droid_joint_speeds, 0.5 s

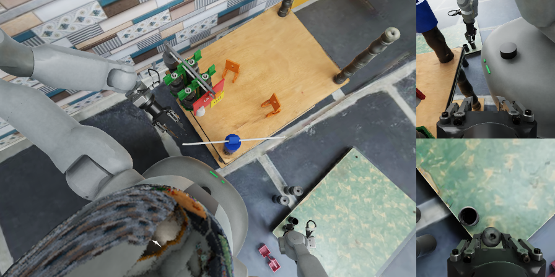R joints -34 18 -57 101 131 14 40, 240 -419 75, 18 -18 -97, -71 -71 0, 33. L joints 55 20 23 -120 -25 -34 29, 213 231 385, 3 -75 -66, -95 17 -24, 39. Camera 128 8 1257, 16 14 -98, 67 -75 0

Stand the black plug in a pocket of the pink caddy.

[-0.06, -0.01, -0.05, 0.24, 0.00, 0.27, 0.30, 1.00, 0.00, 0.00, 0.00, 0.00, 0.00, 0.00, 0.00, 0.58]
